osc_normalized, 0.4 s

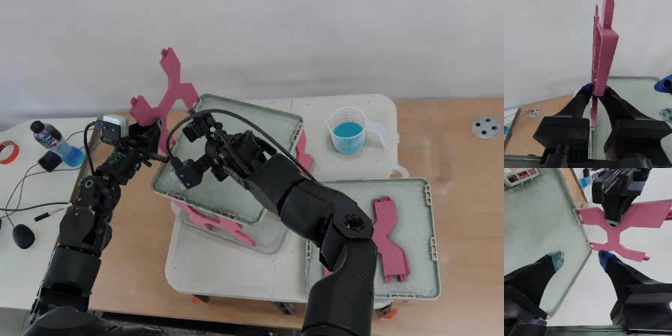R 426 140 274, 46 69 -56, 41 39 82, 56. L 471 239 290, 95 -28 -17, -28 -96 -1, 8. Camera -3 -203 993, 44 27 -86, 14 -96 -23

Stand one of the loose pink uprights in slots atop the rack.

[0.000, 0.000, 0.000, 0.000, 0.000, 0.000, -0.20, 0.003, 0.002, -0.029, 0.000, 0.000, 0.000, 1.00]
